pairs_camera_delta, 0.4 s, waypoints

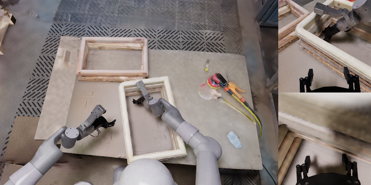R 2 34 1366, -36 -20 91, 84 -49 23, 71. L -164 131 1107, 55 -28 79, 73 63 -28, 70. Camera 1314, 0 -41 -91

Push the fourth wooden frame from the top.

R: position x=-1 y=-1 z=+1 rotation rx=-0.1 ry=+0.2 rz=-0.3 | L: position x=+0 y=+0 z=+0 grip=+1
